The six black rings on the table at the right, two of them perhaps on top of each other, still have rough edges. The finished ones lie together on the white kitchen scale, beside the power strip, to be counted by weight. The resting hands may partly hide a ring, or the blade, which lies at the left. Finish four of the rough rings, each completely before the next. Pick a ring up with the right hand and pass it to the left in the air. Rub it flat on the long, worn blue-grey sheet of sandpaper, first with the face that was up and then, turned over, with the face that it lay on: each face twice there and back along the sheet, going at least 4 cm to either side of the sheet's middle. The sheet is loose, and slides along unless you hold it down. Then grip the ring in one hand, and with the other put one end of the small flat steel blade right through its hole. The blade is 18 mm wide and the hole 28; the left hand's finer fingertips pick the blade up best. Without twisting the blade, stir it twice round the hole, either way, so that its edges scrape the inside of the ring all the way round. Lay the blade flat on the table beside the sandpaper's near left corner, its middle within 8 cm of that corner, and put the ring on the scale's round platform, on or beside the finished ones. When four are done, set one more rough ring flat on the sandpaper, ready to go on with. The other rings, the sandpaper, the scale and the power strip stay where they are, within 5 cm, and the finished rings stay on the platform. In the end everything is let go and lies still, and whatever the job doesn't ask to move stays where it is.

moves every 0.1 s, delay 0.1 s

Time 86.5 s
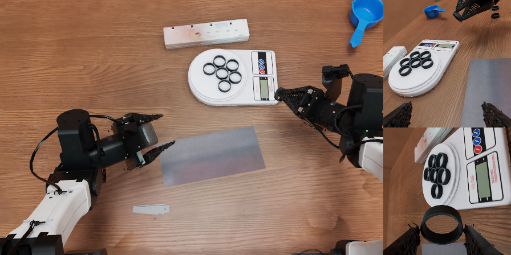C571 R543696339427538557549587503031 L488691318588524542538519409057

R438477473488473535490 L532488515484524475500
R440480472484470531490 L530484519485526479500
R443480473483467525490 L528489514484525486500
R445477477483465520490 L527494509483523491500
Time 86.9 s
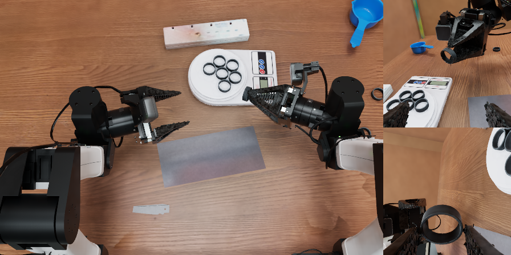C571 R523690333406512532515598509031 L496685328598504520520511403059

R455476483486469514490 L526497503487518495500
R465479486487474508490 L525501500488513497500
R480486491489483503490 L525505496490508498500
R490489496494489501490 L525506496492505499500
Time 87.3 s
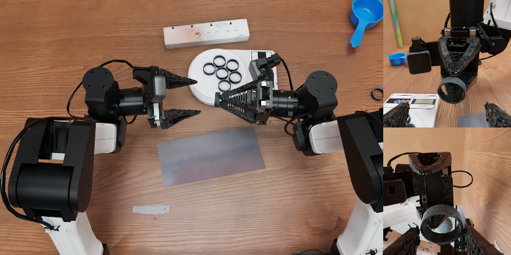C571 R510685328400501504501600499031 L503682330600500506506506400059

R496491499499494501490 L522508497492503500500
R498493501501496501490 L519507499494501500500
R498493502502497501490 L513507501495499500500
R499492503503498501490 L509508501495499500500
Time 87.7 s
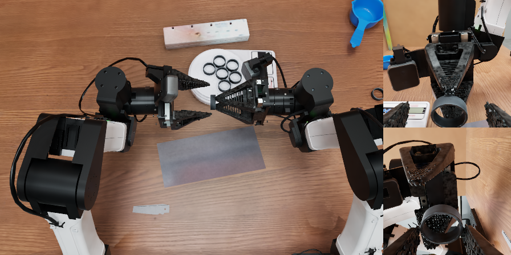C571 R509685327400501500501600495031 L508682329600500502502502400059

R499492504503499501490 L506508501496499500500
R499494503503499500490 L506508501497499500500
R499496502 L506508501497499500500
R500497501 L506508500497499500500
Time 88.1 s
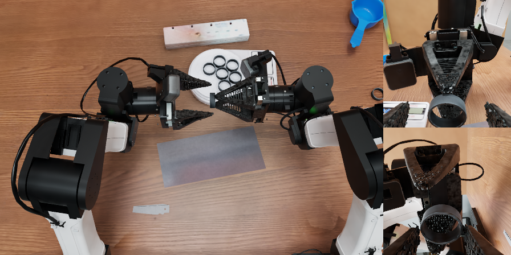C571 R509684328400501498501600495031 L509682329600500503503501400059

R500496500504500501490 L505506500
R500496500 L503503500
L501502500
hold
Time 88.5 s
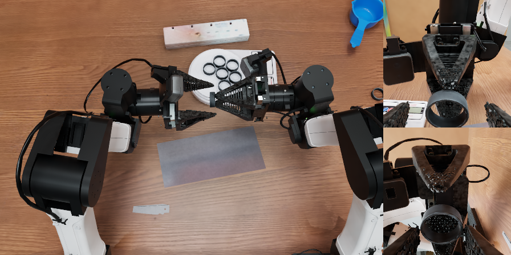C571 R509683328400500498500600499031 L510683329600500503503499400059

hold
hold
hold
L500501499500501501460
L500501499500501501460
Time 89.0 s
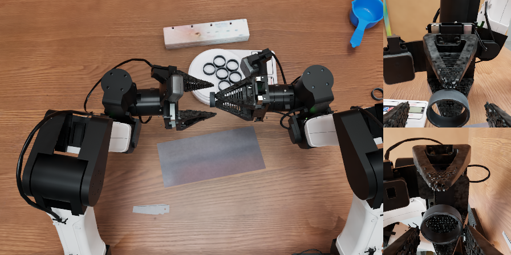C571 R509683328400500498500600499031 L510684329600500503503498400048

L500499499501501500463
L500497499502500500471
L500498499502500500471
L500498499502500500471
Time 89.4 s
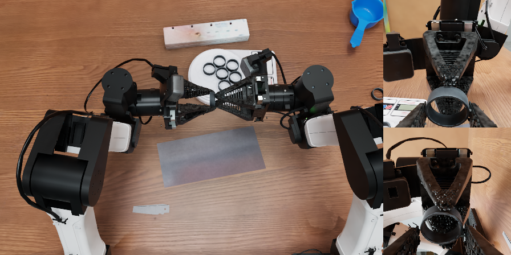C571 R509683328400500498500600499031 L510684329600501503503497400031

R500500500499500500520 L500498499
R500500500499500500520 L500498499
R500500500500500500517 L500498499
L500498500
L500498500
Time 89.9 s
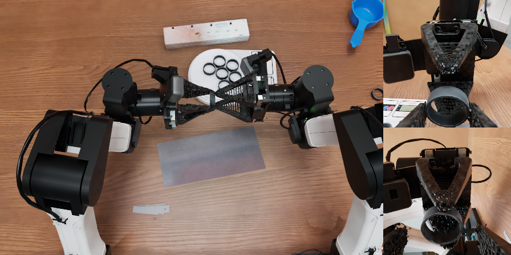C571 R509683328400500498500600497049 L510684329600501503503499400031

hold
R505500500 L493499499498499500490
R509500500 L486499498497499500490
R518508496500504498494 L484504496489495501490
R525517491499507497494 L482508495482491502490
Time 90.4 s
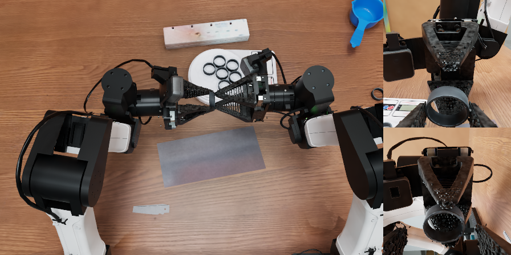C571 R510683328400500498500600497047 L508685329600501504504495400031

R530528483500512492486 L485511494475487504490
R529532478504515489489 L486513496472483506490
R529533476512515483483 L487513498472481509490
R530536478515514479488 L487514499473480511490
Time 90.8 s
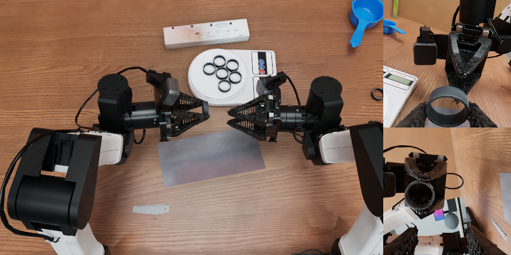C571 R517694321401511508509598482030 L506689325599510513516467407031

R531539480517508475484 L488515500475480513490
R532540481516503473489 L489517499475480515490
R528536484516498474490 L489519499475480518490
R525531487516494477495 L491519498475481520490
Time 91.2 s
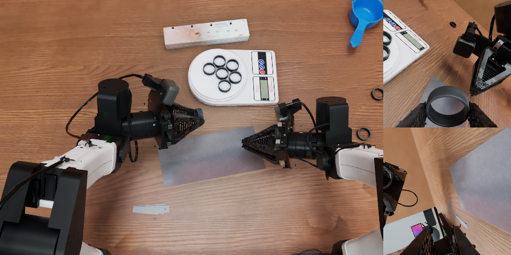C571 R527709310409538514534591477007 L502696321590536524543440432031

R519525493514492483493 L491516502478482522490
R516520500513492487500 L490511508481482523490
R511518504511494492500 L490510510484483525490
R508520501506496495500 L489511509484483527490
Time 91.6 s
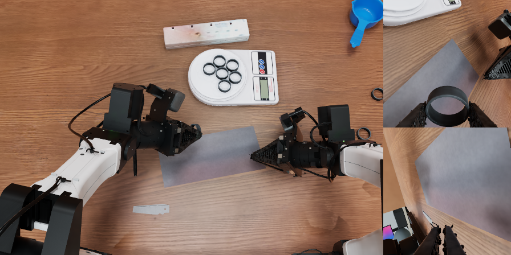C571 R531716307414550511549586489000 L500704317573566520567438459031

R506520500503498497500 L489512508485484529490
R504519500 L488514509486484530490
R505518499500501498500 L487519508486486532490
R506519495498501498500 L486523505486486535490
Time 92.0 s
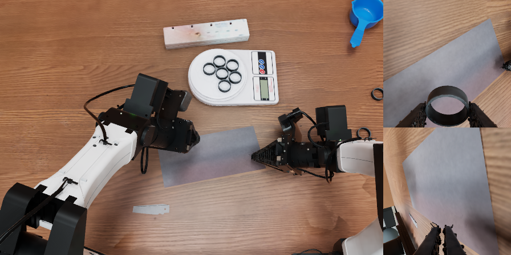C571 R532721308415552512552585494000 L497707314546588511588458478031

R511522492496503494500 L486523506489489535490
R515525489494504490500 L487523507492490534490
R520529488493505487500 L488524508495491528490
R526536487492507482500 L489525507497492523490
